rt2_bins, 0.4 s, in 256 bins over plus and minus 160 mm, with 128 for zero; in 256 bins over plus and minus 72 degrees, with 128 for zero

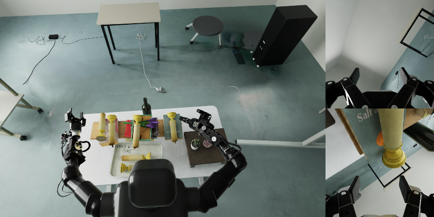R 534 -229 243, 64 39 -66, 9 82 56, 69. L 605 522 303, 99 13 10, 14 -45 -88, 87. Camera -82 -48 1383, 53 -2 -85, -4 -100 0

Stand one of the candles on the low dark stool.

0 110 162 105 107 132 142 58 128 128 128 128 128 128 0
